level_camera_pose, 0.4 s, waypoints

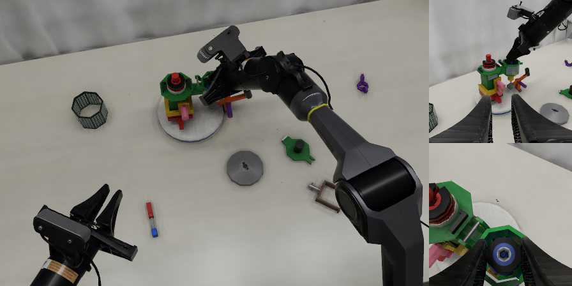R 4 831 535, -48 76 45, 70 1 71, 27. L -169 739 246, 39 17 90, 92 0 -40, 17. Camera 986, 0 91 42, 100 0 0
R501708384452576545570501571027 L458685312539517590592500460017

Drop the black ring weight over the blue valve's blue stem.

R501708384453576544570501571041
